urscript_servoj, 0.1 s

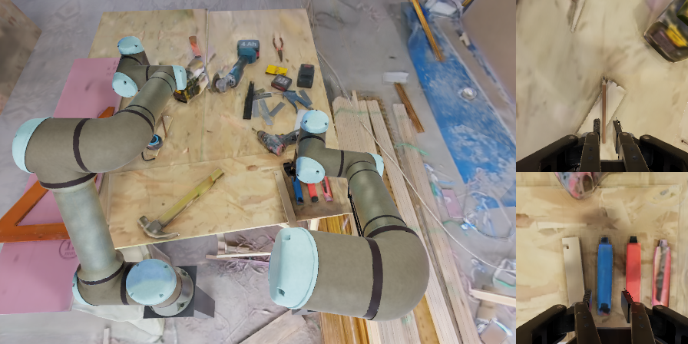R joints 80 -101 133 -122 -90 -195, 363 -196 99, -1 0 -100, 10 -100 0, 40. L joints 87 -58 79 -111 -90 161, 691 367 107, -1 0 -100, 29 -96 0, 18. Camera -139 -20 1036, 49 -2 -87, -4 -100 0
servoj([1.3913, -1.7683, 2.3275, -2.1255, -1.5683, -3.4098]) # right
rq_move(138) # right
servoj([1.5271, -1.0123, 1.3865, -1.9402, -1.5723, 2.8100]) # left
rq_move(203) # left

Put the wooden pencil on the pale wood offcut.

halt
